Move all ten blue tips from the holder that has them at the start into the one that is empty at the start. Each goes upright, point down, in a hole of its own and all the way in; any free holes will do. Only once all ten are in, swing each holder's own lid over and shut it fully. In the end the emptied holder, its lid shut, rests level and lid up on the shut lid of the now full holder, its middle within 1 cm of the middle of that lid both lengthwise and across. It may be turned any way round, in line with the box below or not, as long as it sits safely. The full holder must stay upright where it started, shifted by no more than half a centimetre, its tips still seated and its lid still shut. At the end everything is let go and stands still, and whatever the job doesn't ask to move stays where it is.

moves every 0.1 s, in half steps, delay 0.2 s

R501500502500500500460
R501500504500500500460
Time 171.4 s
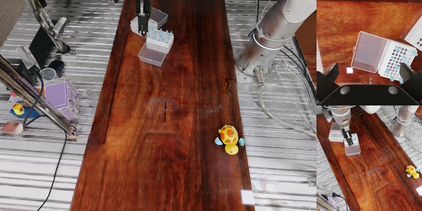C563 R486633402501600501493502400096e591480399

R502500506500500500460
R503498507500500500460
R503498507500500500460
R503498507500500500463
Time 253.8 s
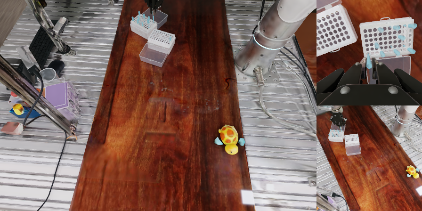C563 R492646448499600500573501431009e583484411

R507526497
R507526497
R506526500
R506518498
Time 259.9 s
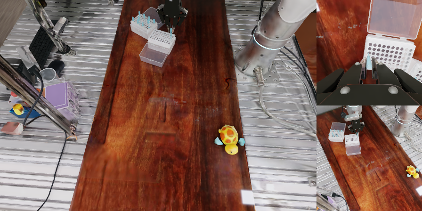C563 R513643417500600500597500475009e605478400

R496494500
R497498499
hold
hold
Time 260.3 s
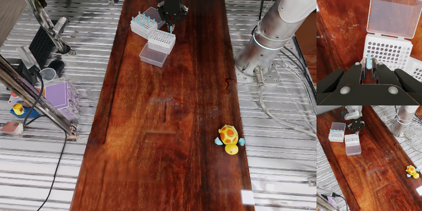C563 R513642417500600500597500475009e605479400

R480496508500508500491e483500507
R437492532497528499491e445504518
R388492564498550501491e401512533
R356494597499562503491e376522541
R366500606501558502491e382528539
R403500586503540501491e414524528
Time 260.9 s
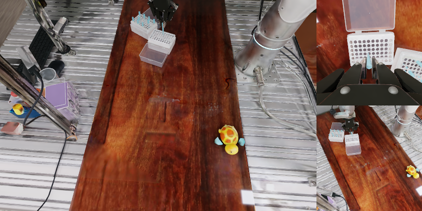C563 R497641426500600499584499446009e595480404

R451498543503516501491e460512514
R481496512
R496498500
hold
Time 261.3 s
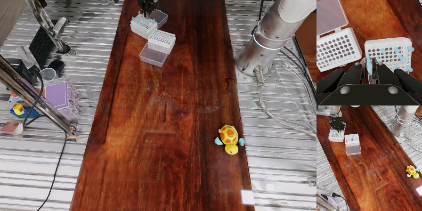C563 R485641437500600500574501432009e582483408

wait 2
R501508502
R499514503
R501516502
R503516503
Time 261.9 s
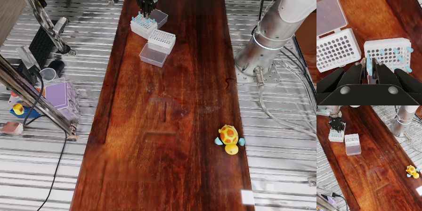C563 R485642437500600501574501432009e582483408

R505518502
R505518502
R506522500
R504524500
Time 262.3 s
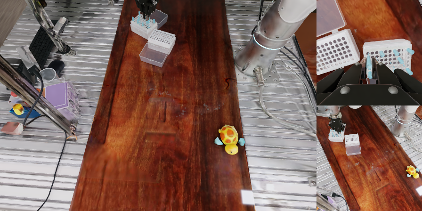C563 R485645437499600500574501432009e579484409

R506526500
R506526500
R506526500
R506528500
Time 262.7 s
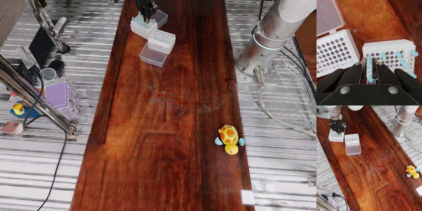C563 R485649437499600500574501432009e577485410

R506526500
R506524500
R504520499
R502518499
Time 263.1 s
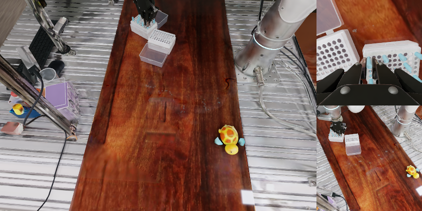C563 R485653437499600500574501432009e574486410

R502510499499500498514
R503504501500500500507
R498500501500500500507
hold
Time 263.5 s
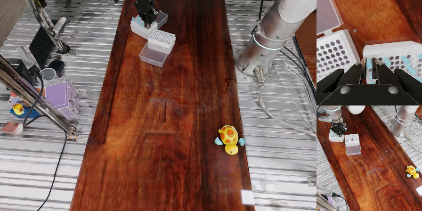C563 R485655437500600500574500432015e572487411

R498488501
R496478501501500502500
R492468501
R494466500
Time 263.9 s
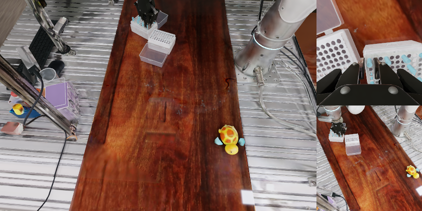C563 R485654437500600500574500432016e573487410

R496466501
R494466502
R494476500
R496476500
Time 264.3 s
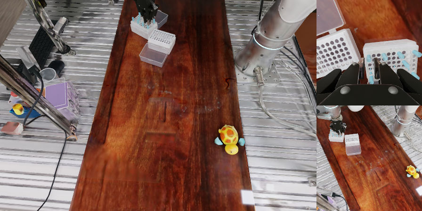C563 R485648437500600501574500432016e577485409

R500472500
R496478501
R494476500
R498472501
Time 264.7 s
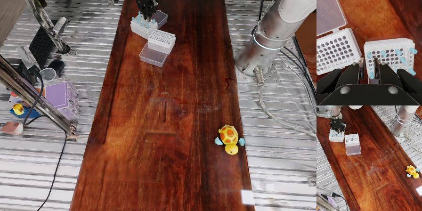C563 R485644437500600501574501432016e580484409

R494476502
R493474503
R498472501
R496478500
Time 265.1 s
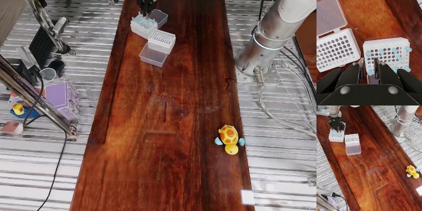C563 R485641437500600501574500432016e583483408

R496476500
R504474499
R500478500
R496488501
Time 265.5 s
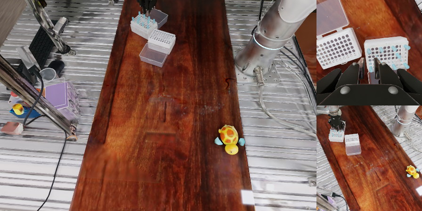C563 R486637437500600501574500432016e585482407

hold
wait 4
R503502501497500499500e497502503
R507512508494498500500e497502508
R511522517491496504500e495504515
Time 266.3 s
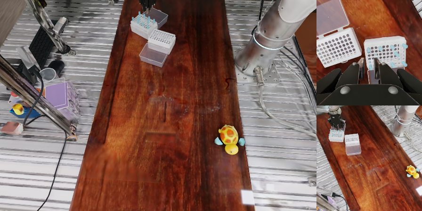C563 R486635437500600500574500433016e586482408

R520534524487494505500e494506524
R533544528483494507500e497508531
R537550533482494509500e498510538
R541550537483494511500e502510542
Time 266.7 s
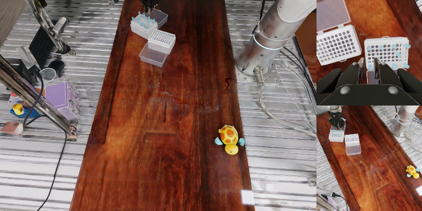C563 R488640441495599491578498437016e586483411

R543550539482496514500e506512547
R544548540483498517500e510512548
R543544543488500518500e515512548
R542540541490500519500e519512546
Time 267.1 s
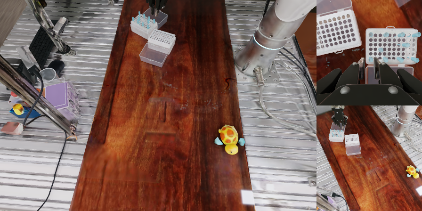C563 R495648450484596479581500442016e588485419

R540534536493500520500e522512543
R538530535496502517500e522510539
R533524528496504512500e519510531
R525518518497502510500e516508524
